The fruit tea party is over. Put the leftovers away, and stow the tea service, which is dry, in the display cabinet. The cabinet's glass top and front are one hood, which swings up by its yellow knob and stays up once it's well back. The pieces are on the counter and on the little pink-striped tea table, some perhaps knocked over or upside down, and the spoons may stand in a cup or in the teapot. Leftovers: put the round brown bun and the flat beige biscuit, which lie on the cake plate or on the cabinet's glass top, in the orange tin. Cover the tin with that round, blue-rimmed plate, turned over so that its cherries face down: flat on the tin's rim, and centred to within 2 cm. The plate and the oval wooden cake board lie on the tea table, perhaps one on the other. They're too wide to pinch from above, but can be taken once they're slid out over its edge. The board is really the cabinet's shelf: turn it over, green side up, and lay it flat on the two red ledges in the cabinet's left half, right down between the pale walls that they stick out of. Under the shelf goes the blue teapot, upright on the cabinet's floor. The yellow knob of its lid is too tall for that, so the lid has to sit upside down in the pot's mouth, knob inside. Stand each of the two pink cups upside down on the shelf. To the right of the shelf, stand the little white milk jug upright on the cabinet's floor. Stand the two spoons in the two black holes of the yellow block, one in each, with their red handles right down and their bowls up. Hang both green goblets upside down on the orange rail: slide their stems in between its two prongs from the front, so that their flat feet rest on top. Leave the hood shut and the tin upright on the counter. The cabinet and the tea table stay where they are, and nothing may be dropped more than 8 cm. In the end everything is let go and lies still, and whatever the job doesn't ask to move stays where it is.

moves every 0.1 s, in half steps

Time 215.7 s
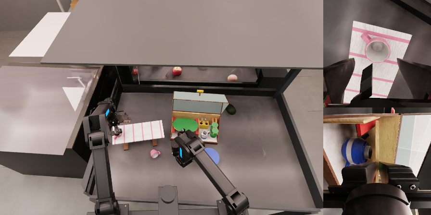C555 R530771397526522594504402522006 L423755386500600500463500593071

hold
hold
R500502500500500498540
R500500500500500498540
R500500500500500500540
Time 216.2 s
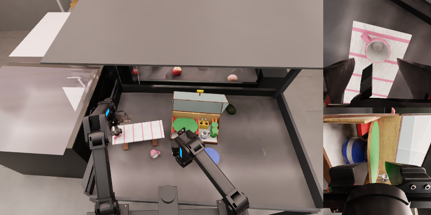C555 R530772397526522594503402522041 L423755386500600500463500593071

R500500500500500500524
R500500500500500500511
hold
hold
